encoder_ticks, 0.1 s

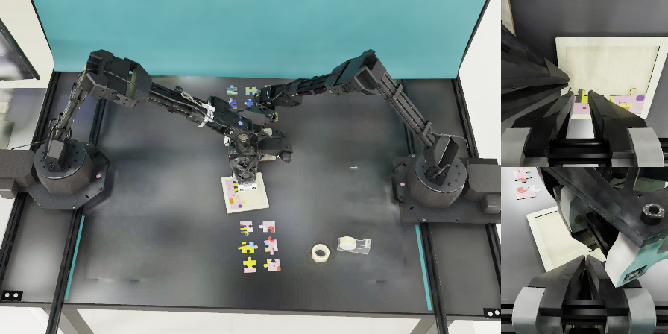R joints -28 50 -6 -117 -84 45, 41 10 15, -89 21 -41, 23 97 1, 0. L joints 1 30 4 1 58 -11, 15 21 24, 1 2 -100, -98 -21 -1, 13. Camera -773 -23 1254, 56 1 -83, 3 -100 0
1727,2611,1975,719,1098,2558,0,2064,2385,2095,2054,2705,1927,13

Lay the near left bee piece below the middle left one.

1725,2616,1979,707,1108,2563,0,2064,2376,2104,2052,2694,1933,13
